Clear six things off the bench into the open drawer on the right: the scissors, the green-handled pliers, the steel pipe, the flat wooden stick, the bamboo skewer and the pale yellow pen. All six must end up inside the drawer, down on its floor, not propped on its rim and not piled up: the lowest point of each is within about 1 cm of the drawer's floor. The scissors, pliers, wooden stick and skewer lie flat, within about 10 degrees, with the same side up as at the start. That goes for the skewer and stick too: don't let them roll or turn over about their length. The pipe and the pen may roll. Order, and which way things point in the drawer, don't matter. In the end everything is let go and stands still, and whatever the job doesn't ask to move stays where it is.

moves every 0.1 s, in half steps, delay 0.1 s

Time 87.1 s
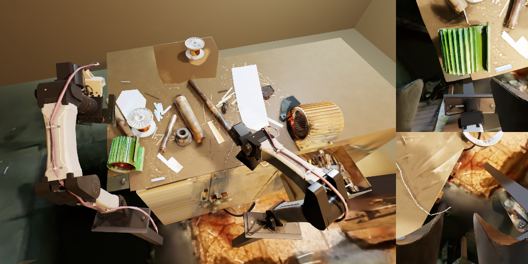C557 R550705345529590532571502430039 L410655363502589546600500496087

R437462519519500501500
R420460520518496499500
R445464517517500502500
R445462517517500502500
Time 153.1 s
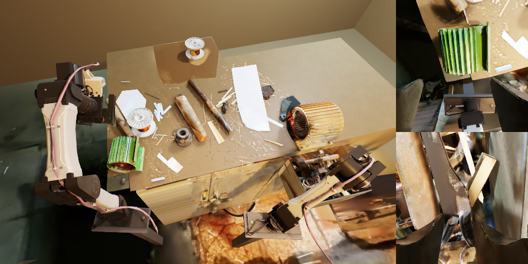C557 R663761332547588504510499400036 L410655363502589546600500496087

R481512482494500502490
R479512483494500502490
R479512483495500503490
R481510484495500503490
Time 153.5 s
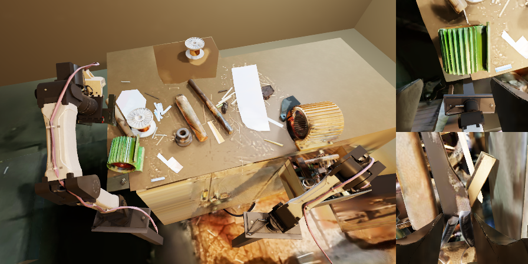C557 R662761332547588504510499400036 L410655363502589546600500496087

R491506490
R497502495
hold
hold
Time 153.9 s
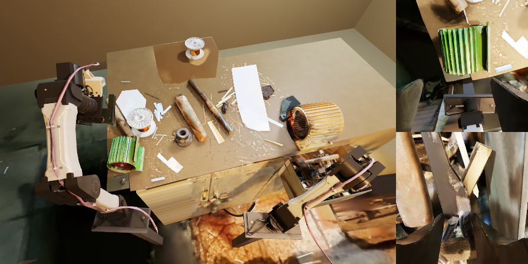C557 R660762330546589502510498400036 L410655363502589546600500496087

hold
hold
R500500500500498500514
R498500501500498500514
R498500501500500500512
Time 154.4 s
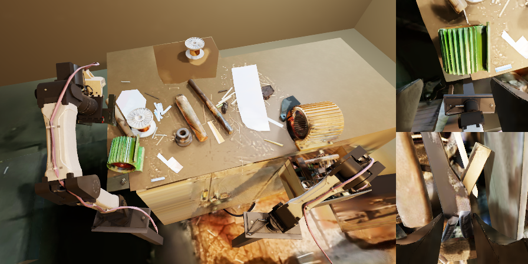C557 R661762330546589502510497401042 L410655363502589546600500496087

hold
hold
hold
R496476501
R497452503
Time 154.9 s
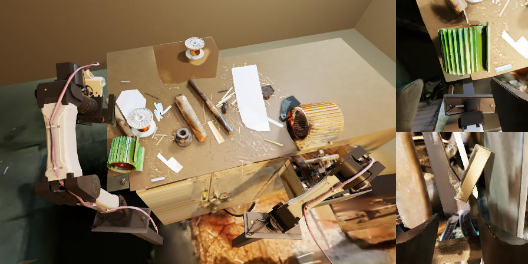C557 R660762330546589502510497401049 L410655363502589546600500496087

R501410512
R510376522504500493500
R500366529508502490500
R487366535509504489500
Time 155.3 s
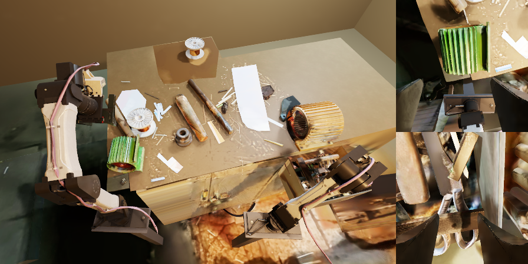C557 R657754328541591499510494401049 L410655363502589546600500496087

R467392532510504491500
R455418525511502493500
R442444514508502498500
R427458507505498503479
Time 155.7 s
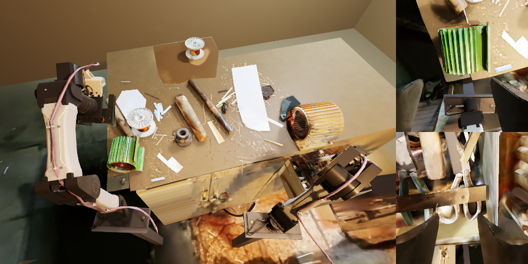C557 R650735332544590502511497401049 L410655363502589546600500496087

R424456510505492505479
R427454514507490504488
R429454519507484504500
R423458523508480506500
